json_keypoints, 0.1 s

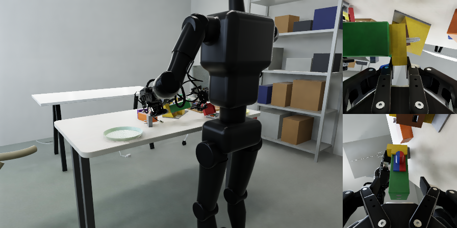R 313 -1 115, 18 95 -25, -23 -21 -95, 79. L 366 120 119, 58 -76 -28, 70 65 -31, 22. Camera -728 878 369, 79 -57 -23, -59 -81 0
{"right": {"points": [292.4, -115.5, 145.6, 324.6, 9.2, 162.4, 302.2, -11.8, 68.0]}, "left": {"points": [296.7, 211.3, 152.6, 381.1, 133.1, 112.4, 351.9, 106.2, 125.3]}}

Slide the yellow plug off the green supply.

{"right": {"points": [294.7, -95.4, 140.7, 327.0, 27.6, 152.6, 305.8, 10.0, 69.4]}, "left": {"points": [296.8, 211.3, 152.8, 373.5, 126.1, 115.8, 359.5, 113.2, 121.9]}}
